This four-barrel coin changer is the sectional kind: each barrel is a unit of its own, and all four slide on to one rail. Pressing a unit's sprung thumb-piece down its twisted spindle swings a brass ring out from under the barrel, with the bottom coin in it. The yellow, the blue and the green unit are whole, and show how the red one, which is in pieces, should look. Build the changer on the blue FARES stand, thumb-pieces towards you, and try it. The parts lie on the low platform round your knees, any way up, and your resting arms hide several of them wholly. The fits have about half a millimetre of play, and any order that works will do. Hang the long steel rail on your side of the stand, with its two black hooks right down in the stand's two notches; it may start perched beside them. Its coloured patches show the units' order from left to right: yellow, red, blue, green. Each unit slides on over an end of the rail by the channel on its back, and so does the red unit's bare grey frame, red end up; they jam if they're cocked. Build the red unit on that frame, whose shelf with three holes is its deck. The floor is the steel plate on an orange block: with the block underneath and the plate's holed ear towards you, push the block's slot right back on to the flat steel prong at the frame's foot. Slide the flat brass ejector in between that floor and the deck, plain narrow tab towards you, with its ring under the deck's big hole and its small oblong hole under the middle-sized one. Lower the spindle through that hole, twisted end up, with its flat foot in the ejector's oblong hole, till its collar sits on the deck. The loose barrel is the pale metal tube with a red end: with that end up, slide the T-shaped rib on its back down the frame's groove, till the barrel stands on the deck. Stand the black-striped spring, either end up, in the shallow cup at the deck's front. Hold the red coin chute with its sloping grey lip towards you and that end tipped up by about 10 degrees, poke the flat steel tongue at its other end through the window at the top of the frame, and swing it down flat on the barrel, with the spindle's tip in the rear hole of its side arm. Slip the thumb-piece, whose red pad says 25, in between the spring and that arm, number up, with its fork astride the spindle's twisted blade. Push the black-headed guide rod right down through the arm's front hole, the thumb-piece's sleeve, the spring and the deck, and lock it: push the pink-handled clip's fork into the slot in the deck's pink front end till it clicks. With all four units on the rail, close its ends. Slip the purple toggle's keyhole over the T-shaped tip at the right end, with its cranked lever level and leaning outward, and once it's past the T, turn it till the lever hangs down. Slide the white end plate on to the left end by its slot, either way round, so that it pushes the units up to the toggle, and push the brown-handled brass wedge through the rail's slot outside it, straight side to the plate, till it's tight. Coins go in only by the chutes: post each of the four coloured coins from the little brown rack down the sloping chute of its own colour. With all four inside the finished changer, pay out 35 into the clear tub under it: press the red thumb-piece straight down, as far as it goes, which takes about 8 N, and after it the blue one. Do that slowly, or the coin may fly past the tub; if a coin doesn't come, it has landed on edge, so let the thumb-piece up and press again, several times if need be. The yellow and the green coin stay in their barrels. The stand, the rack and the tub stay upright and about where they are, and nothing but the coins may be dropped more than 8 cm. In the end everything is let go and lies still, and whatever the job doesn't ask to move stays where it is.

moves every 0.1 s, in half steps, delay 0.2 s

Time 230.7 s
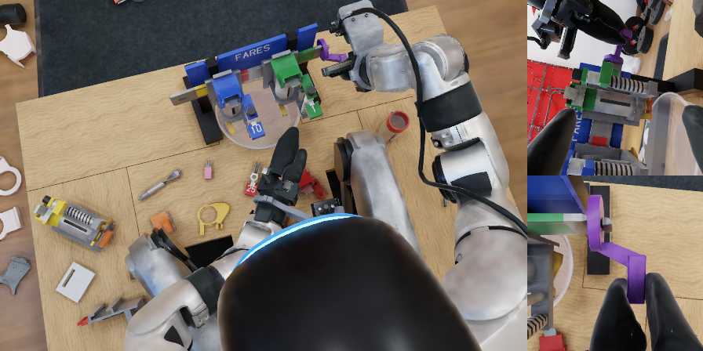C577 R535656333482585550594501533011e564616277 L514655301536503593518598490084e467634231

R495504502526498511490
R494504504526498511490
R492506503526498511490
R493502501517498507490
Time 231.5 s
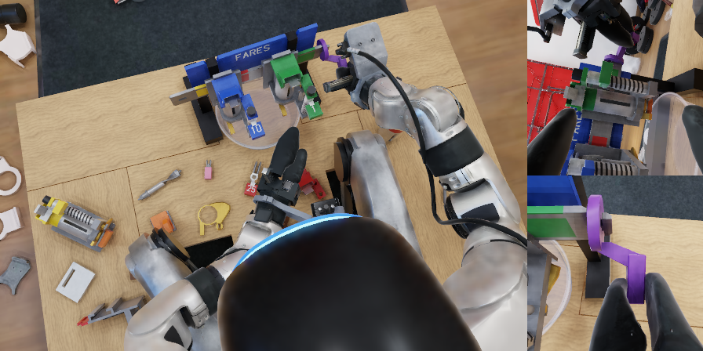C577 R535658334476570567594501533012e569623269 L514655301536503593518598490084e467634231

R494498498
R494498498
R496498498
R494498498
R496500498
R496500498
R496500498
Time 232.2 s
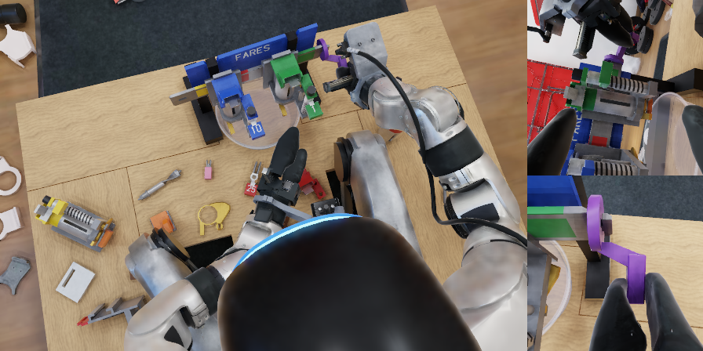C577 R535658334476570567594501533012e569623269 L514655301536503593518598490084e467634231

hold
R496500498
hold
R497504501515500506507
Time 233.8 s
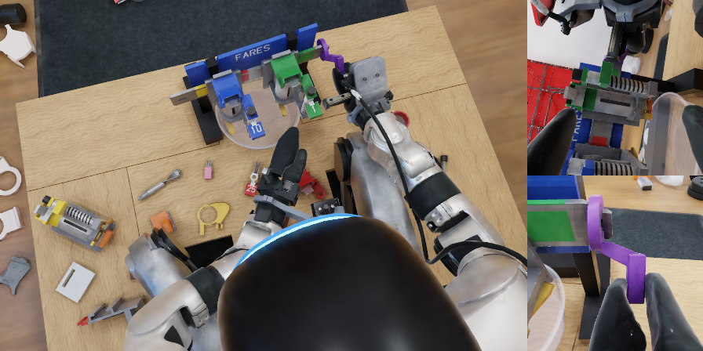C577 R534662337468535588594502533012e567631258 L514655301536503593518598490084e467634231

R494508508
R494508510
R492510514
R494508510
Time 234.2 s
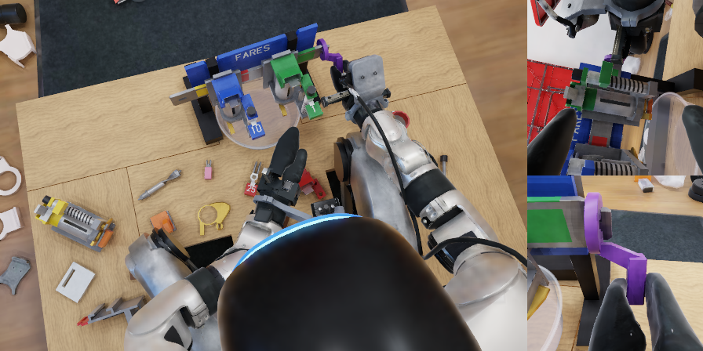C577 R533663339468535588594502534012e565631260 L514655301536503593518598490084e467634231

R494506510
R492506510
R492506514
R494504510
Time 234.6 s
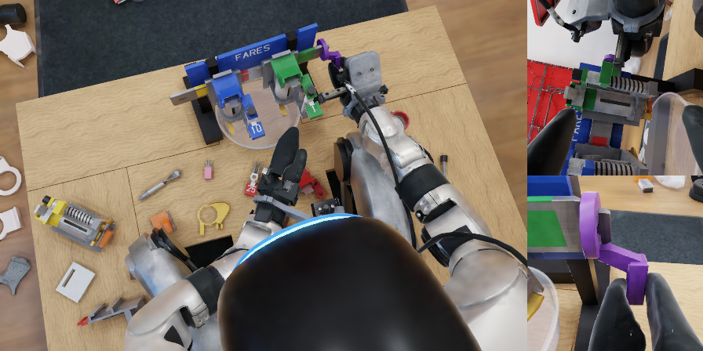C577 R532664341468534588594502534012e563630262 L514655301536503593518598490084e467634231

R492504510
R491504511
R491504516
R493502512
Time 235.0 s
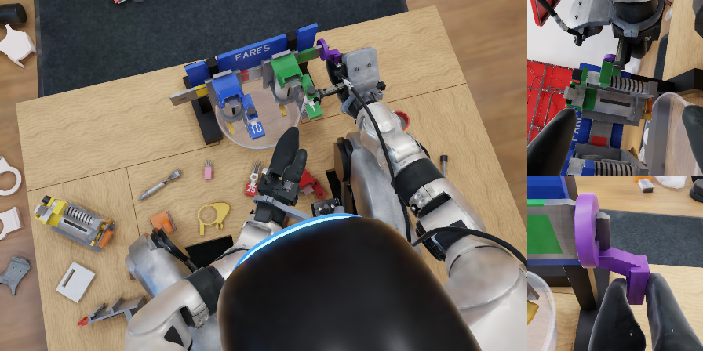C577 R531665343468534588594502534012e561630264 L514655301536503593518598490084e467634231

R494502504
R496502500
R496502500
R496502500
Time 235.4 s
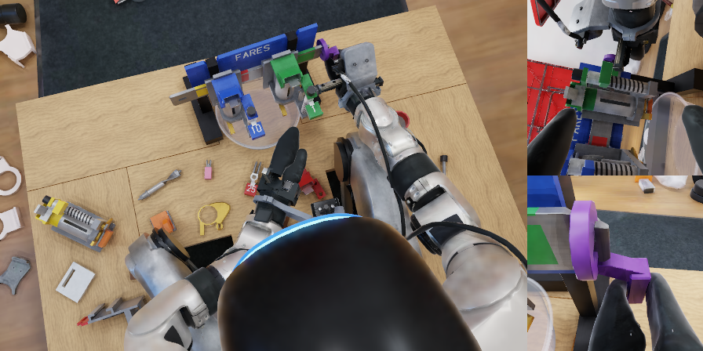C577 R531665344468534588594502534012e560629265 L514655301536503593518598490084e467634231

R496502500
R496502500
R496502500
R496502500
R496502498
hold
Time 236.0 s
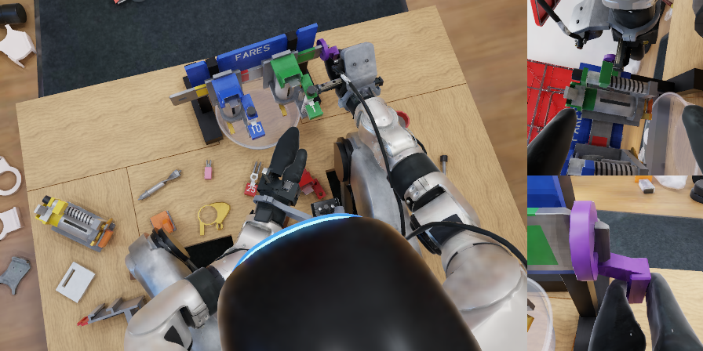C577 R531665344468534588594501534012e560629265 L514655301536503593518598490084e467634231

R496502498
R498500499500500500514
R500500500500500500513
R504500502501500498508
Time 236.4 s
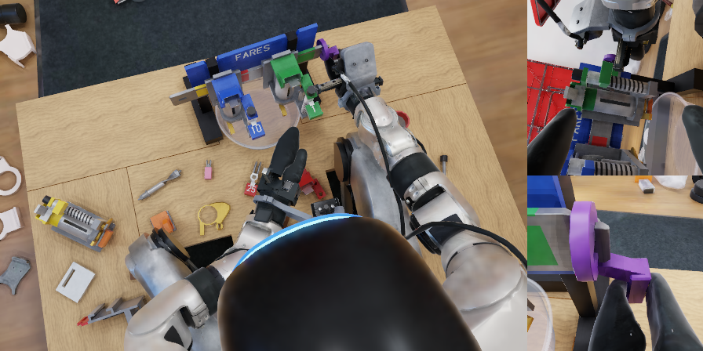C577 R530665344467534588594502534016e560629265 L514655301536503593518598490084e467634231

R507500503
R510500502
R510502502
R510502502
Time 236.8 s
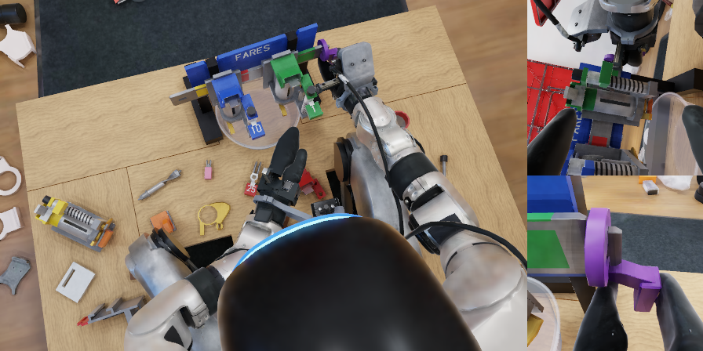C577 R529664344466534588593503536024e559629265 L514655301536503593518598490084e467634231

R512504503
R510504502
R511504500
R511502500
R510502502
R511504500
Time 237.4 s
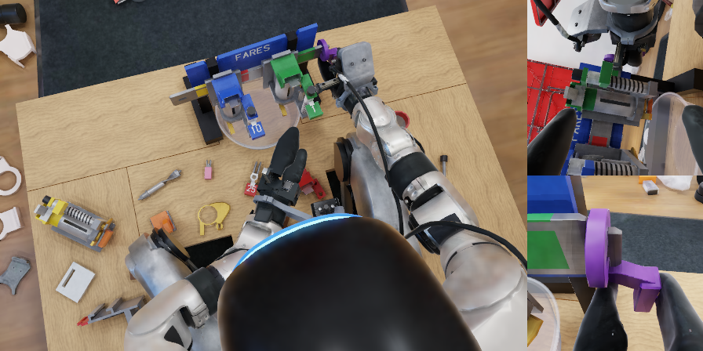C577 R529664344466534588593503536024e559629265 L514655301536503593518598490084e467634231

R513506501
R511504500
R513506501
R513504501
R513504501
R511504500
R511504500
R511504500
R511504500
R511504500
R508504501
R506504500
R504504500
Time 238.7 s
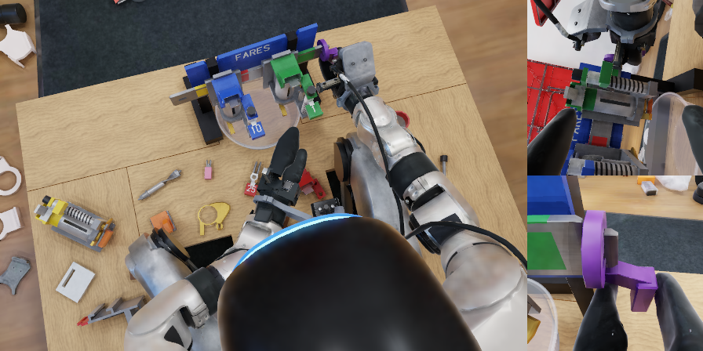C577 R530664344467534588594502535024e561629265 L514655301536503593518598490084e467634231

R504504500
R504504500
R504502500
R510498487
R512494475
R509486473
R500484485
R500488489
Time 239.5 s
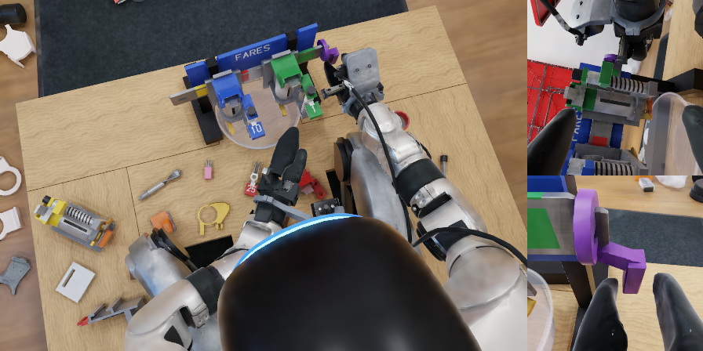C577 R532664341467535588594500535024e563630262 L514655301536503593518598490084e467634231

R503492488
R506492485
R506492485
R506492485
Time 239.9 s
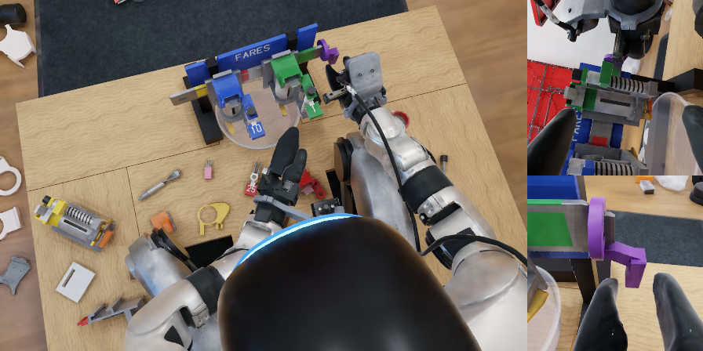C577 R533662339467534588594500535024e566630260 L514655301536503593518598490084e467634231

R505492487
R504494491
R502496496
hold
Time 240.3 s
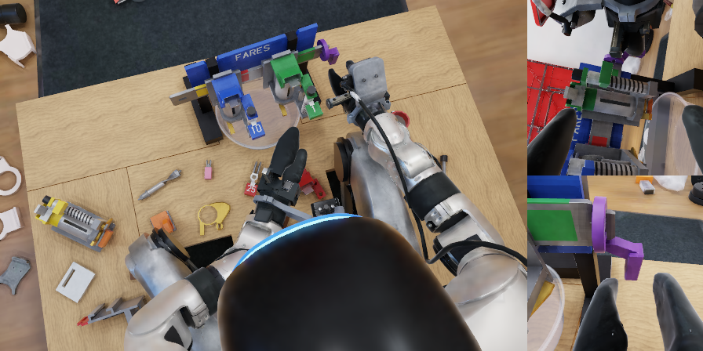C577 R533661336467534588594500535024e568631258 L514655301536503593518598490084e467634231

hold
hold
hold
R520476504504498495500 L481514503493506506460
R536452508511494489500 L464526509487512512460
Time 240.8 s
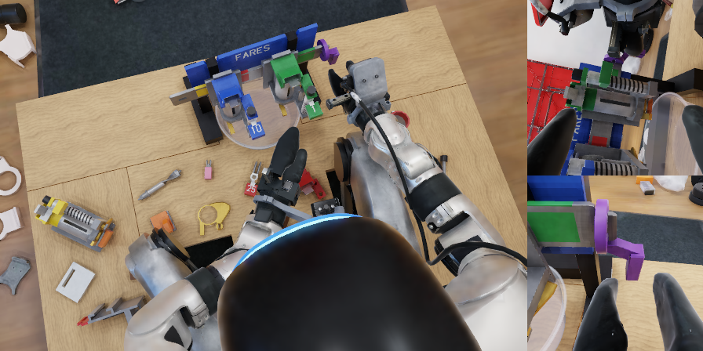C577 R534661336467534588594500535024e570629257 L514655301537504593517598489077e465633232

R543432511513490488500 L452534511481516514460
R525450508509494493500 L467524508485510509460
R523448503510492491500 L466522503485510509461
R528440501512492487500 L455522503483512510476
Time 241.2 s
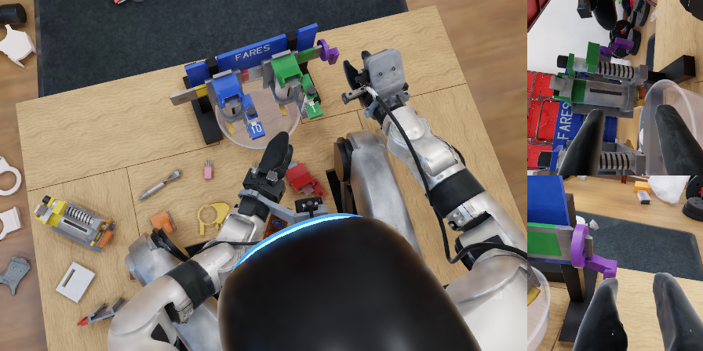C577 R540653338465531589592491539024e575626257 L507659302543513589509598481024e461630233

R536424502514490482500 L443524503481514516495
R521446502511492489500 L461516501485510509500
R518444499510492487500 L454510503485510511500
R522436494512490481500 L433508505482510517500
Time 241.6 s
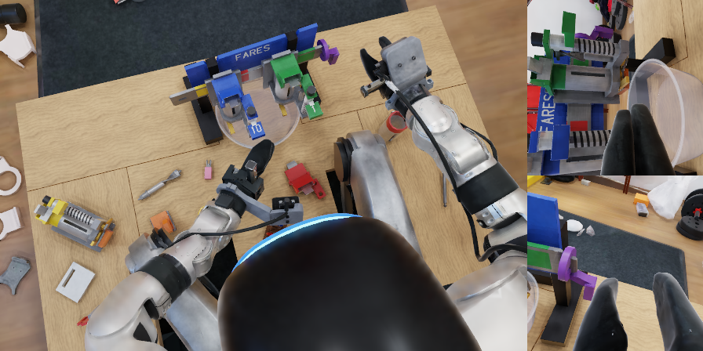C577 R544642337462529588587479544024e583620257 L500663302549526583500596470000e456624233

R524432495513490479500 L426504506482510517500
R516436492512492481500 L433490520488504514500
R515438491512492481500 L437476539493500512500
R513440488512492481500 L433468548497496514500
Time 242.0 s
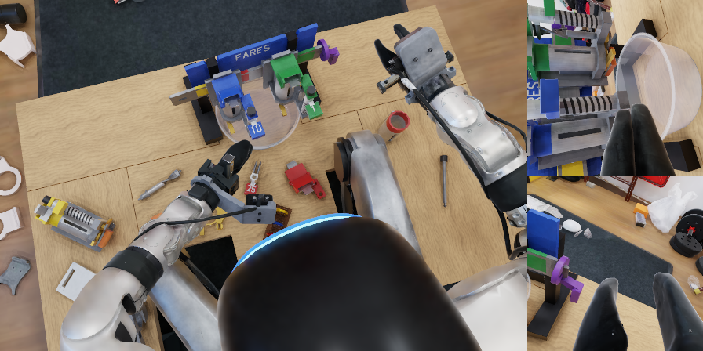C577 R547633336460528587581466548024e587615257 L491663303551537577489592463000e453619235

R511454494509494489500 L445474538498496510500
R509446489512492481500 L442456552499492508500
R508434481513490473500 L430434571501488509500
R505446487513492479500 L444444557502490505500
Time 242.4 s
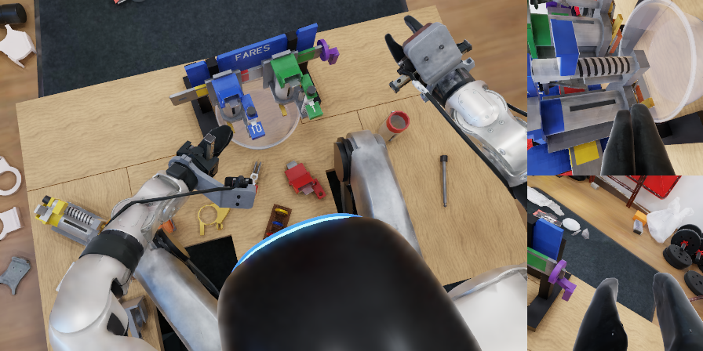C577 R548626333457529586573455551024e591608256 L483659309549543576482590461000e452615238

R503466497507498492500 L464470529502492501500
R508484506 L480486511502494501500
R510490506 L485484511503494499500
R510490506 L487484512503494499500
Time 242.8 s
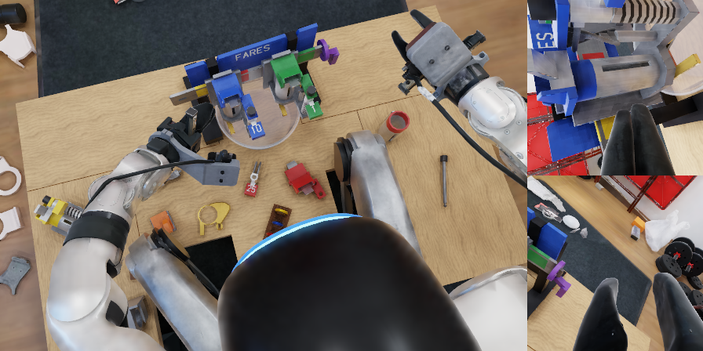C577 R547620331456529585566447553024e593604255 L478654315546545577480589460000e453612242

R510490506 L487482512504494500500
R510490506 L487482512505494498500
R512490507 L487482512505494498500
R512490507 L485482511504494500500
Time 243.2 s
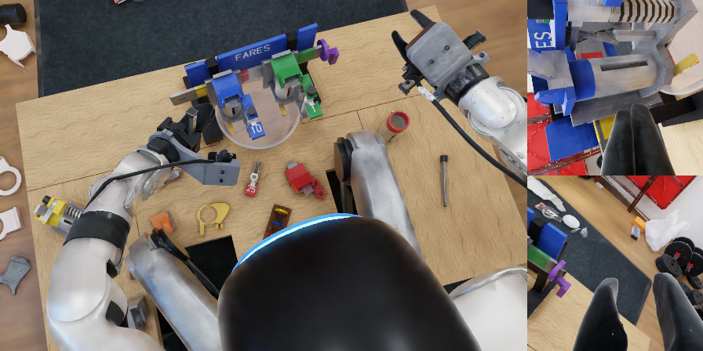C577 R547620331456529585566447553024e593604255 L478654315546545577480589460000e452612242

R510490506 L485484511503494499500
R510490506 L485484511503496499500
R510492506 L485484511503496497500
R512492507 L487484512505494498500
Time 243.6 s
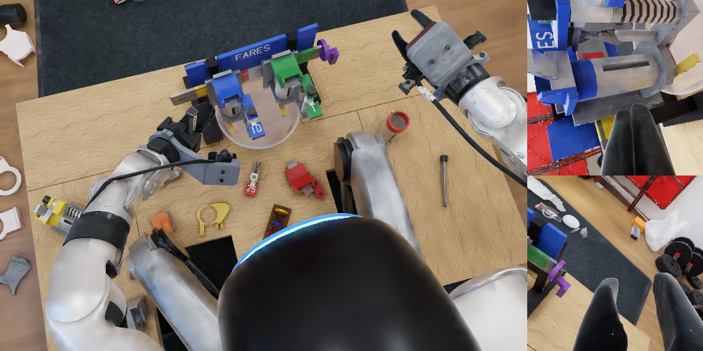C577 R547620331456529585566447553024e593604255 L478654315546545577480589459000e452612242

R512492507 L486482514505494498500
R512492507 L486482514504494500500
R510490506 L487484512503494499500
R512490507 L487484512504494500500
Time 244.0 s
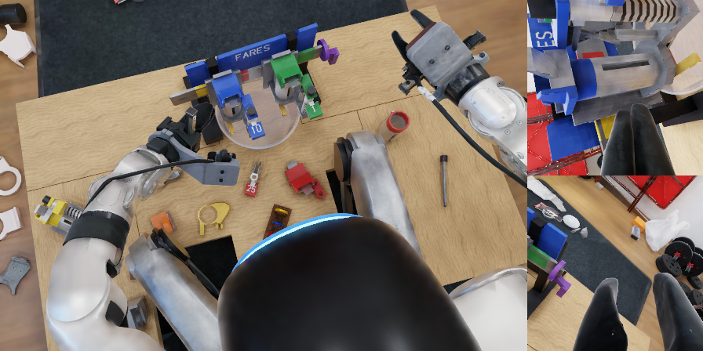C577 R547620331456529585566447553024e593604255 L478654315546545577480589460000e452612242

R512490507 L487482512505494498500
R512492507 L487482512505496498500
R510492508 L485484511504496500500
R510492508 L485484511503494499500
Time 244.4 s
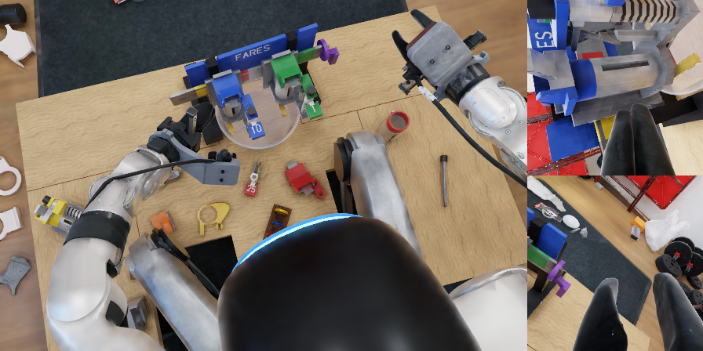C577 R548620331456529585566447553024e593604255 L478654315546545577480589460000e453612242

R510492506 L487484512504494500500
R512494507 L487484512504494500500
R512494507 L485484511504494500500
R512494507 L485484509504496500500
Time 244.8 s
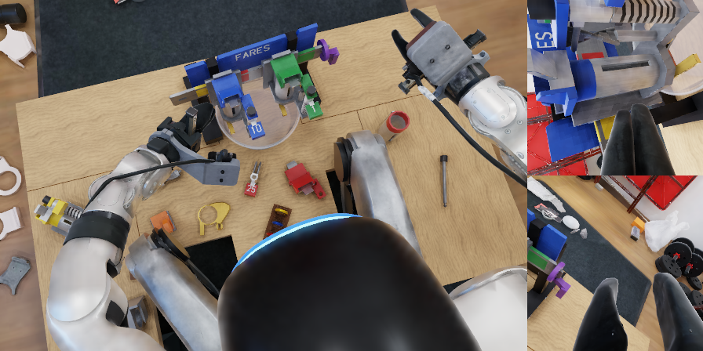C577 R547619331456529585566447553024e593604255 L478654315545545577480589460000e453612242

R512494507 L485484511504496500500
R512494507 L485484511503496499500
R510492506 L485484511504494500500
R505494504 L487484512504494500500
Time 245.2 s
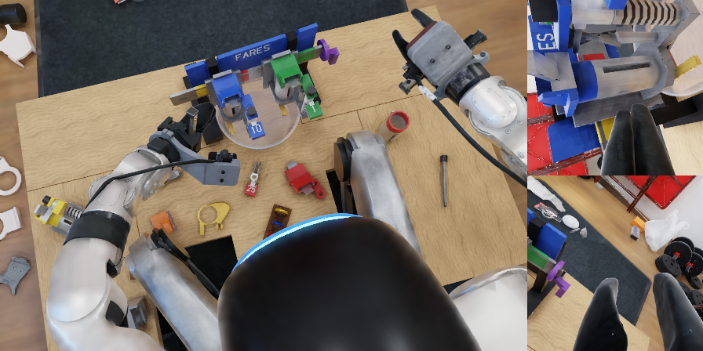C577 R548619331457529585567447552024e593604255 L478654315546545576480589460000e452612242

R502496501 L487484512504494500500
L485484511503494499500
L485484509503494499500
L485486509503496499500
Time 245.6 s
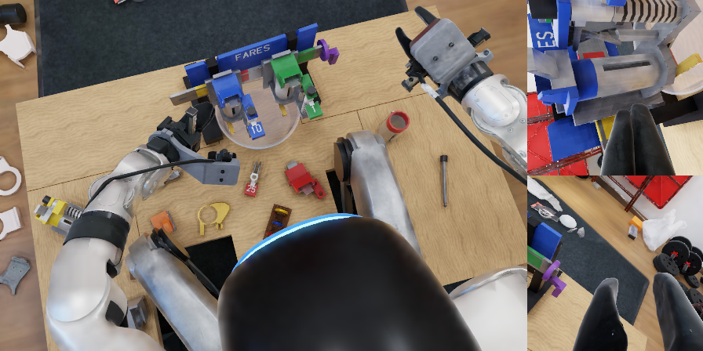C577 R549619331457529586567446552024e593603255 L478654315546545577480589460000e452612242

L487482512505494498500
L487482512505494498500
L484482513504494500500
L485484511504494500500
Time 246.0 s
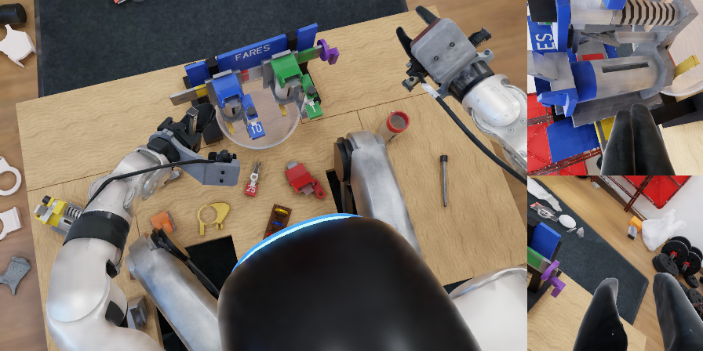C577 R549619331457528586567446551024e593603255 L478654315546545577480589460000e452612242

L485484511504494500500
L485484511504494500500
L485484511503496499500
L485484509
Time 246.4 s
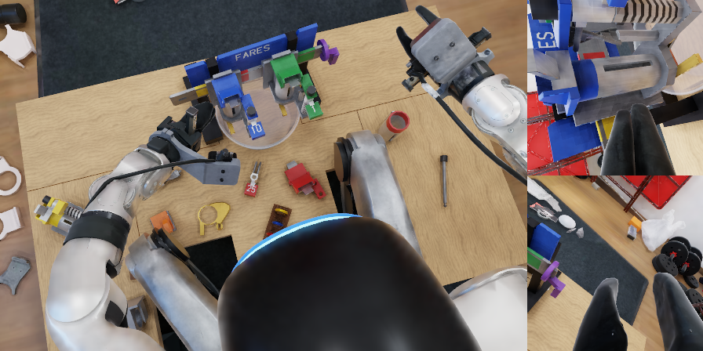C577 R549619331457528586567446551024e593603255 L478654316545545577480589460000e452612242

L487486510
L490488509
L490488509
L492488510
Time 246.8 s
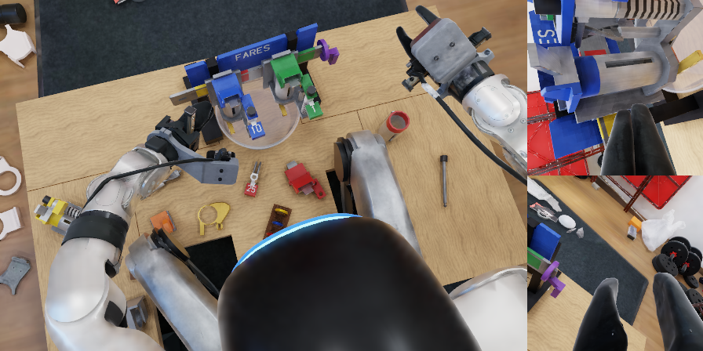C577 R549619331457528586567446551024e593603255 L477654316545545577480589460000e452612242

L490490509
L490488509503496499500
L493488508
L493488508
L490488509504496500500
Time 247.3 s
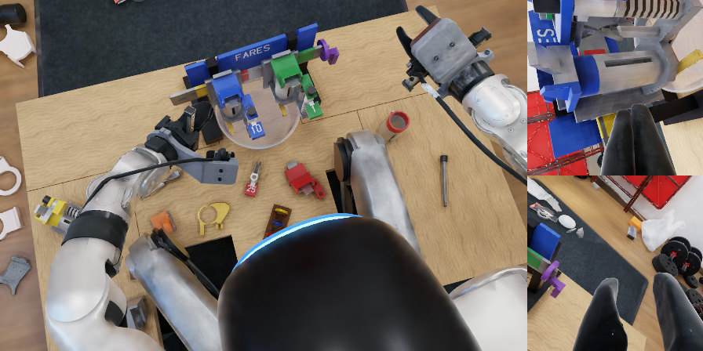C577 R549619331457528586567446551024e593603255 L477654316545545577480589460000e452612242

L493488508
L493488508
L491490507
L491490507
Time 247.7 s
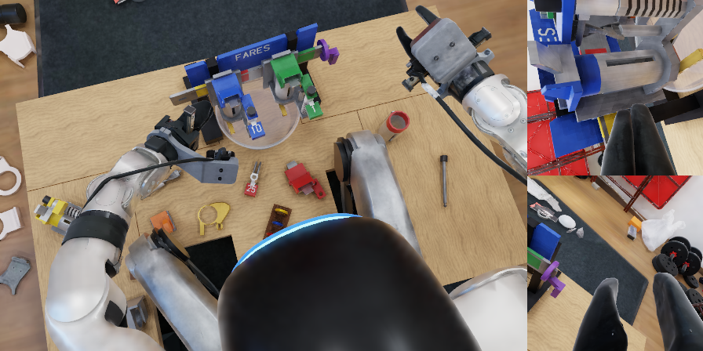C577 R549619331457528586567446551024e593603255 L477653316545544577480590460000e452612242

L491492507
L489490506
L489490506
L491490507
L491490507
L491490507
L491490507
L491490507
L491490507
L491492507
L493494506
L496494505
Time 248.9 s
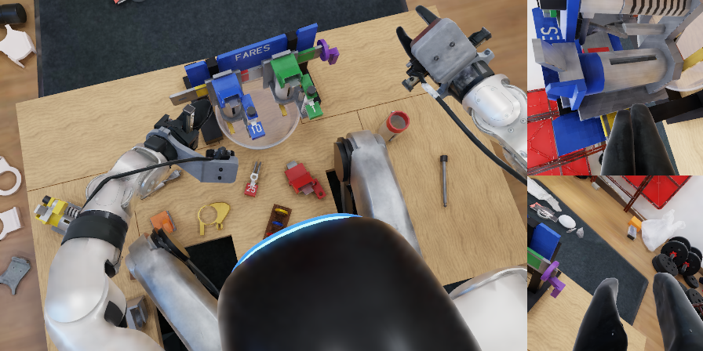C577 R549619331457528586567446551024e593603255 L477653316545544578480590461000e452612242

L498494504
L497494503
L497494503
L498494504
L498494504
L498494504
L503496508
L506498511498498499500
L507500516
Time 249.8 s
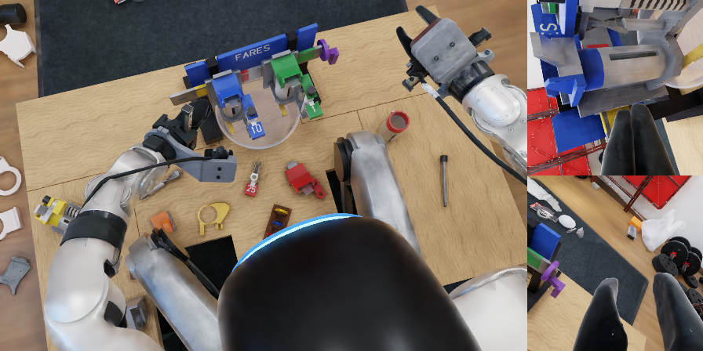C577 R549619331457528586567446551024e593603255 L477653317545544578480590460000e453612242

L507500516
L501500513499498502500
L504498510
L510496508498500499500
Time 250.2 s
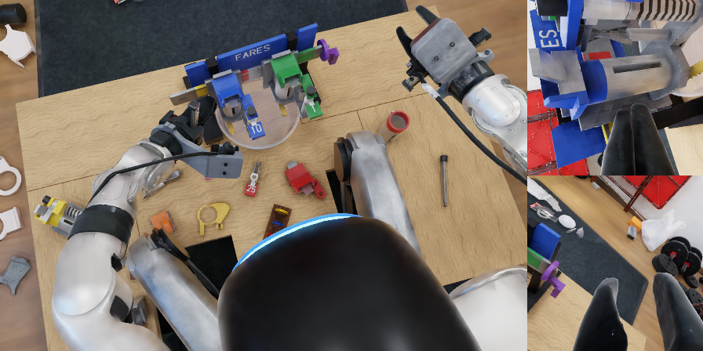C577 R549619331457528586567446551024e593603255 L479653318544545578480589460000e454612244

L510496506
L514494503502502496500
L514494503502504496500
L514492503
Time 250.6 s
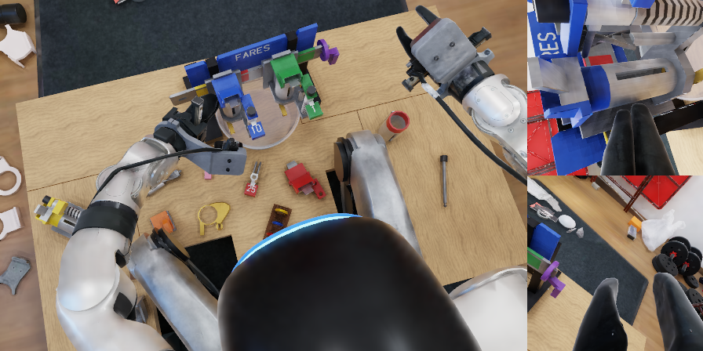C577 R549619331457528586567446551024e593603255 L480653319545545577480589459000e455612245

L514494502
L514492502502504496500
L514492502
L519492501502506494500
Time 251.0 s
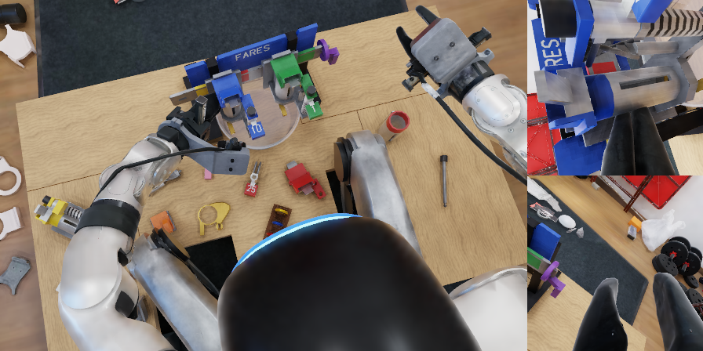C577 R549619331457528586567446551024e593603255 L481653319546545577480589459000e455612245

L525490502502506494500
L525490502502506494500
L529490503502506494500
L533490505502506494500
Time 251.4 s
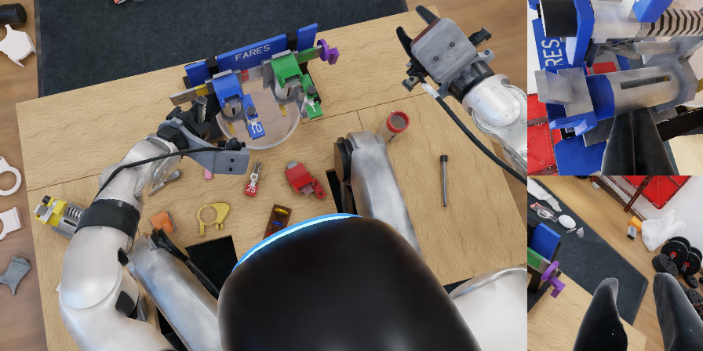C577 R549619331457528586567446551024e593603255 L482653319546545577480589459000e455612245

L536490506502506494500
L533490503502506496500
L533490503502506496500
L536492502502508496500
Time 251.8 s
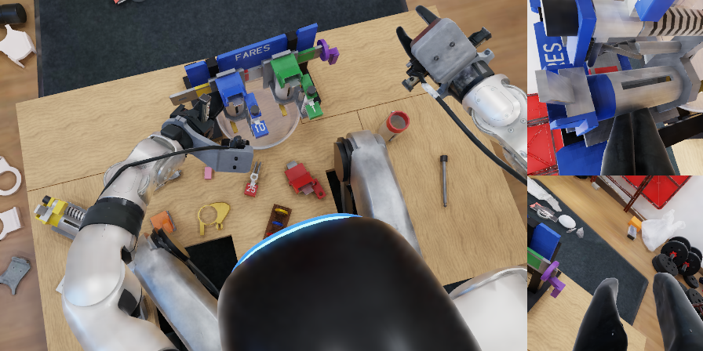C577 R549619331457528586567446551024e593603255 L484653320546544577481590460000e456613246

L535492504502506496500
L533492503500506496500
L533492503500506496500
L536492502500506496500
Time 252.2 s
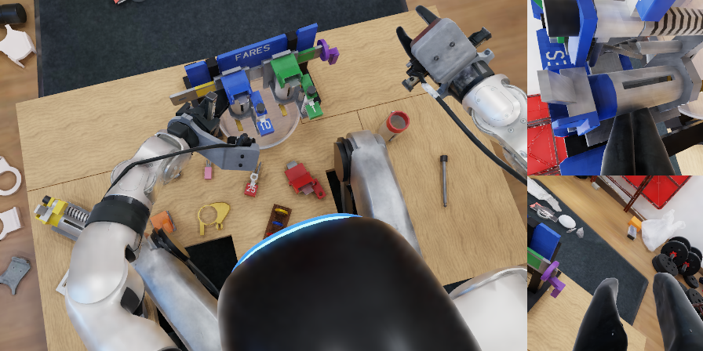C577 R549619331457528586567446551024e593603255 L486653321546544577481589460000e457613246

L538492503502506496500
L534492501502508496500
L536492502502508496500
L538494503500508496500
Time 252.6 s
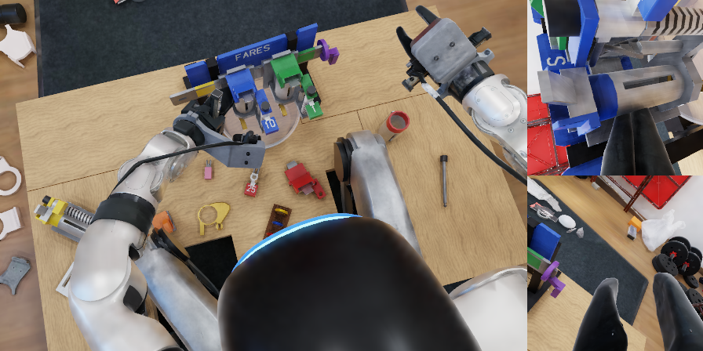C577 R549619331457528586567446551024e593603255 L488653322545544577481590460000e458613247

L540494503500508496500
L532494500500506496500
L530494499502506496500
L534494501502506496500
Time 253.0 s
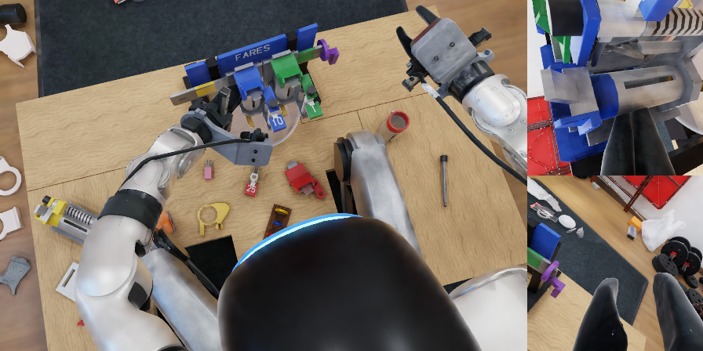C577 R549619331457528586567446551024e593603255 L490653323546544577481590460000e459613248

L538494503502506496500
L536494502500506496500
L541494500500508496500
L546492499500510496500
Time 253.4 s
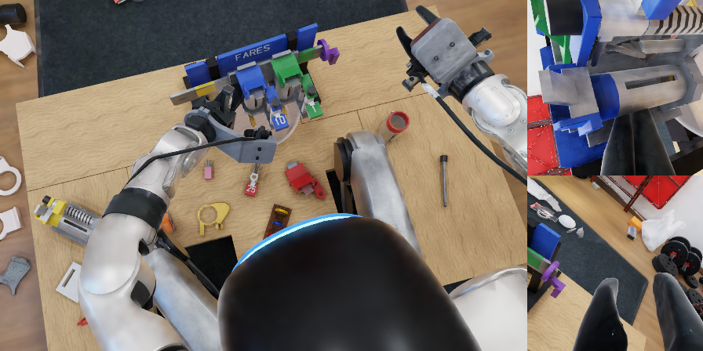C577 R549619331457528586567446551024e593603255 L491653324544544578481590460000e460614249

L549492501500510494500
L548490498502510494500
L548490498502510494500
L550490499502512494500
